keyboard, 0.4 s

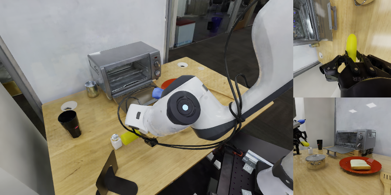R -28 490 362, -29 84 46, 49 54 -68, 37. Camera 615, 0 65 76, 100 0 0

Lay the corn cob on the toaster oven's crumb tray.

> a2 r10 w45 i2 e2 j2 x37
